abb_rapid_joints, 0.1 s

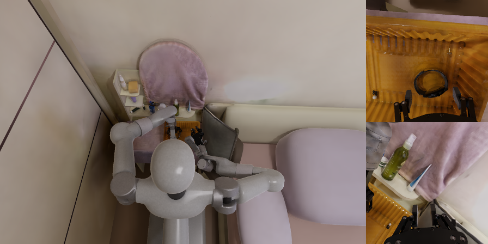R joints 42 57 -90 -128 33 23 -60, 433 -95 229, 96 25 -15, 28 -73 62, 21. L joints -82 10 109 -58 8 -33 -60, 479 46 58, -2 -9 -100, -17 98 -9, 70. Camera -139 -28 1381, 47 1 -88, 5 -100 1
T_ROB_R: MoveAbsJ [41.8,57.5,-89.6,-128.2,33.0,23.2,-59.5], vmax, fine, tool0;
T_ROB_R: g_MoveTo 21.4;
T_ROB_L: MoveAbsJ [-81.5,10.4,108.6,-57.8,8.2,-33.3,-60.1], vmax, fine, tool0;
T_ROB_L: g_MoveTo 70.2;

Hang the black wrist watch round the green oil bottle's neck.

T_ROB_R: g_MoveTo 21.6;
T_ROB_L: MoveAbsJ [-79.3,9.2,109.4,-55.9,10.0,-33.0,-57.9], vmax, fine, tool0;
